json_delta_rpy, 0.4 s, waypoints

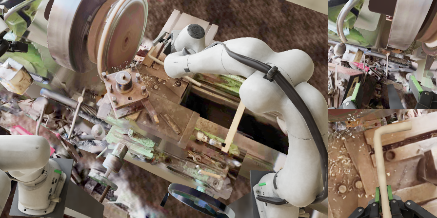R 540 -9 55, 15 27 -95, 87 -50 0, 15. L 348 528 400, 47 1 -88, 1 -100 0, 87. Camera -235 -4 1255, 42 0 -91, 6 -100 2

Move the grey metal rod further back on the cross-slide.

{"right": {"position": {"x": 34.3, "y": 3.9, "z": -10.8}, "rotation": {"roll": 0.1, "pitch": 0.1, "yaw": -0.2}, "grip": 0.00}}
